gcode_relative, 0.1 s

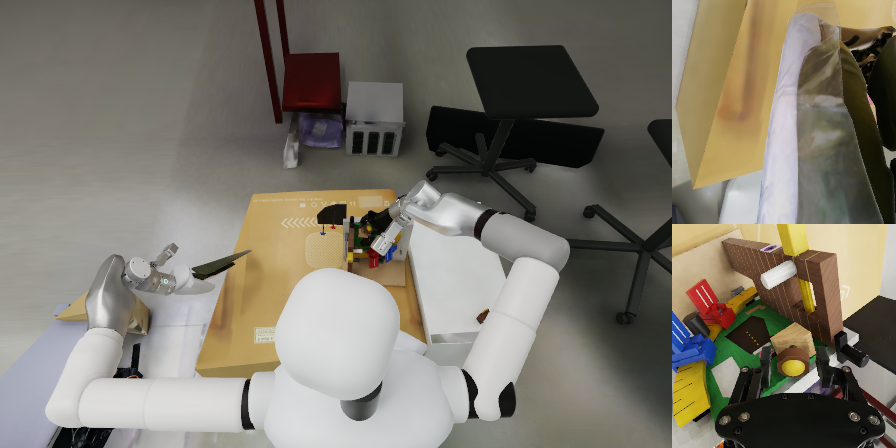R 535 -81 203, 19 51 -84, 35 76 55, 40. L 384 417 113, 19 -48 -86, 19 -84 51, 70. Camera -160 33 1250, 56 -1 -83, -4 -100 -1

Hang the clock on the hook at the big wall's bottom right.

T1 G91 G1 X0.3 Y-1.6 Z1.8 A0.0 B-0.1 C-0.1 S40.9
